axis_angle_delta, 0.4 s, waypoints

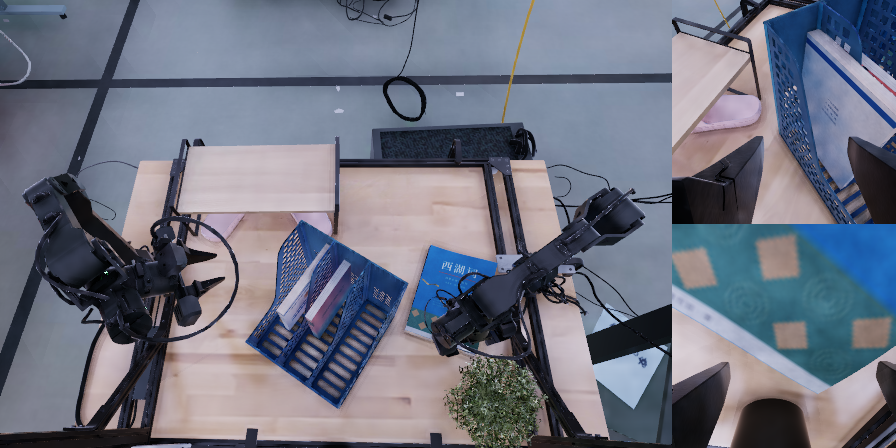R -161 -309 51, -29 -10 -95, 28 -96 1, 77. L -67 217 323, 38 -72 -59, -89 -46 -2, 43. Camera -310 -36 1041, 42 4 -91, 2 -100 -3

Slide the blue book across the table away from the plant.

right position: 0.4 0.3 -1.6; rotation: -0.57 -0.45 -0.68 0.1; gripper: 7.8
left gripper: 4.4
